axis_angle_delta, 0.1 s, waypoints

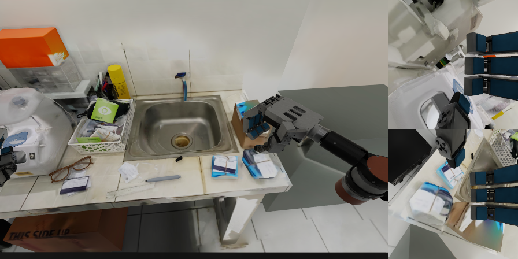R 510 -189 159, 1 19 -98, -99 -10 -3, 22, tips -99 -67 135, -92 -101 129, -68 -119 127, -41 -132 121. L 516 616 148, 77 46 -44, 46 8 89, 2, tips -99 77 127, -79 83 109, -54 98 106, -28 111 97. Base. Head 0 46. Camera 129 0 605, 70 0 -72, 0 -100 0

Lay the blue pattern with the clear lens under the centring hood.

right position: 0.0 0.0 0.0; rotation: 0.61 0.01 -0.79 0.6; gripper: 2.4; thumb: 0.0 -0.1 -0.1; index: 0.1 0.1 -0.1; middle: 0.1 0.1 -0.1; ring: 0.1 0.1 -0.1
left position: 0.3 0.0 0.0; rotation: -0.82 0.57 -0.05 0.7; gripper: 0.3; thumb: 0.0 0.0 0.0; index: 0.0 0.0 0.0; middle: 0.0 0.0 -0.1; ring: 0.0 0.0 -0.1
base: 0.0 0.0 0.0
head: 0.0 -0.2
